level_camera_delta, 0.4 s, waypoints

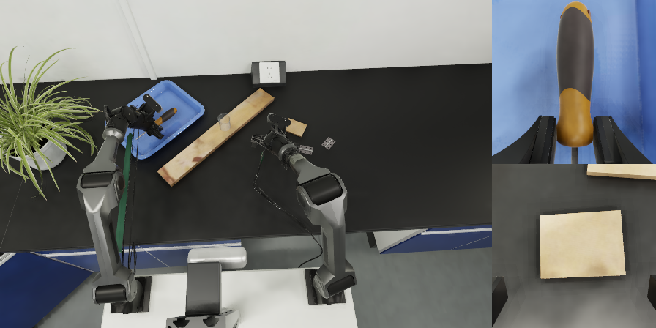R 104 917 563, 9 88 47, 96 5 -27, 92. L -346 916 658, 19 85 50, 71 23 -66, 25. Camera 968, 0 88 47, 100 0 0

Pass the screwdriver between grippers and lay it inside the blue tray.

R503495505503498498501 L503478491499503499486
